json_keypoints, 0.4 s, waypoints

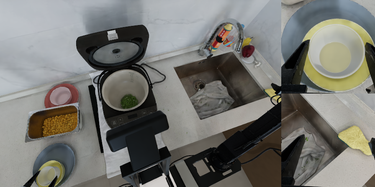R 139 -819 138, 56 -60 -57, -72 -69 2, 92. L 186 439 71, 73 -44 -51, -54 -84 -6, 77. Camera 133 8 759, 37 -15 -92, -36 -93 1
{"right": {"points": [72.0, -746.3, 206.1, 179.5, -779.9, 136.4, 98.9, -857.3, 139.2]}, "left": {"points": [97.5, 492.2, 133.2, 159.1, 398.4, 68.7, 212.1, 479.8, 74.2]}}

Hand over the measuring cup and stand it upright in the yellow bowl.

{"right": {"points": [29.8, -818.3, 159.9, 141.8, -816.1, 87.4, 83.2, -916.8, 87.6]}, "left": {"points": [98.0, 491.3, 125.3, 159.1, 396.8, 61.6, 212.2, 476.9, 66.3]}}
